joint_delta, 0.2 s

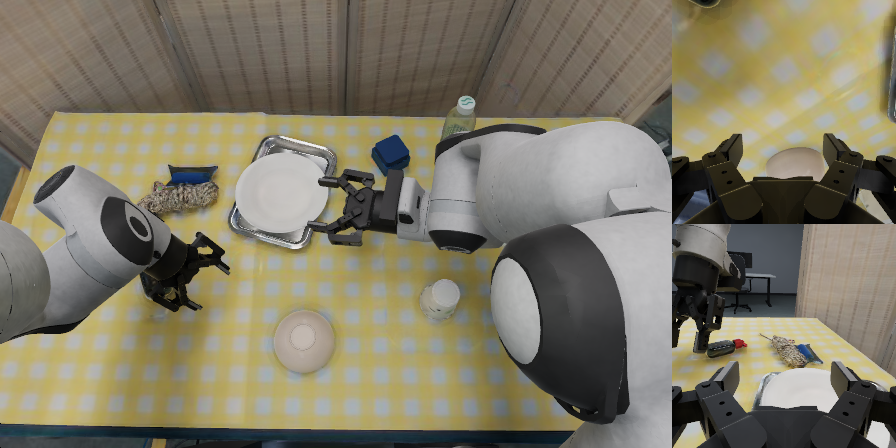R joints 3 21 1 -138 104 106 152, 490 2 161, 24 96 -16, 97 -23 5, 80. L joints -7 1 11 -153 -34 135 -63, 352 207 98, -19 -41 -89, 78 -61 11, 72. Camera 126 -22 898, 40 -1 -92, -3 -100 0

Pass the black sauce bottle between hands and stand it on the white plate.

R495557512562537474523501 L505489504494573540516499
